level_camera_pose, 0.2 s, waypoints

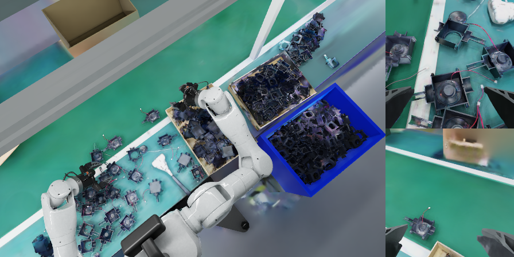R -73 988 454, -72 59 37, 47 1 88, 79. L -437 1155 118, 44 78 44, 68 4 -74, 79. Camera 1260, 0 96 29, 100 0 0
R482747364428559537547501588079 L391789280544578544568504426079

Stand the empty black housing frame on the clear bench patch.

L395790286548581534554503416079
